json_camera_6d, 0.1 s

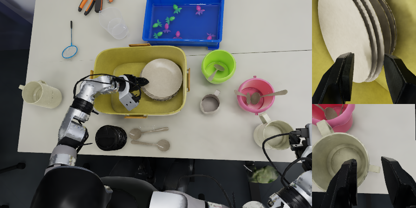R 405 90 641, 12 -44 89, 98 -8 -17, 33. L -49 -72 837, 68 -6 73, -66 38 65, 33. Camera 874, -18 -16 -97
{"right": {"position": [0.405, 0.090, 0.641], "rotation": [-0.144, -0.894, -0.424, 0.983, -0.079, -0.169], "gripper": 0.033}, "left": {"position": [-0.049, -0.072, 0.837], "rotation": [0.313, 0.924, -0.218, -0.664, 0.377, 0.646], "gripper": 0.033}}

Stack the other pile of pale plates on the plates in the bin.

{"right": {"position": [0.405, 0.090, 0.641], "rotation": [-0.143, -0.894, -0.425, 0.983, -0.077, -0.169], "gripper": 0.034}, "left": {"position": [-0.049, -0.073, 0.836], "rotation": [0.315, 0.924, -0.218, -0.662, 0.378, 0.647], "gripper": 0.032}}
